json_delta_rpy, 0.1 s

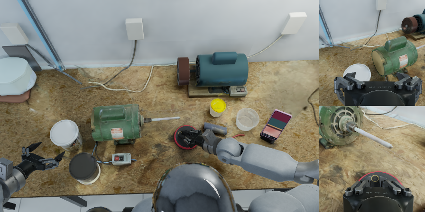R 445 -50 24, 54 58 -61, 73 -68 0, 21. L 303 456 280, 74 -30 -60, -39 -92 -1, 102. Camera -41 46 1210, 48 0 -88, -3 -100 -2

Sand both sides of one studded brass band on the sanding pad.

{"right": {"grip": 0.18}}
